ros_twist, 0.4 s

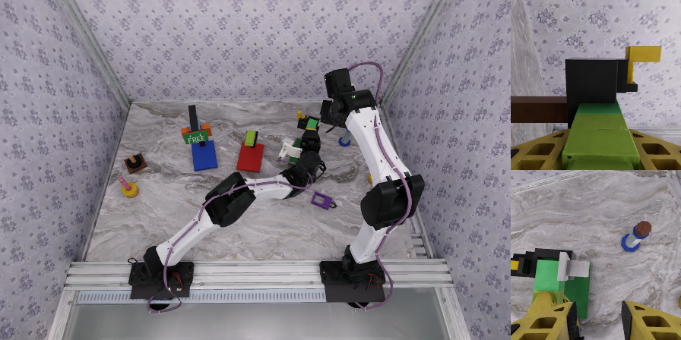R 435 -256 255, 55 -17 -82, -28 -96 1, 29. L 454 -195 154, 99 -14 3, -3 2 100, 31. Camera -169 -1 957, 50 0 -86, 0 -100 -1

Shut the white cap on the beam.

right_twist: {linear: {x: 0.000, y: 0.000, z: 0.000}, angular: {x: 0.00, y: 0.00, z: 0.00}}
right_gripper: {position: 0.030}
left_twist: {linear: {x: 0.008, y: -0.003, z: -0.001}, angular: {x: 0.00, y: 0.00, z: 0.00}}
left_gripper: {position: 0.020}
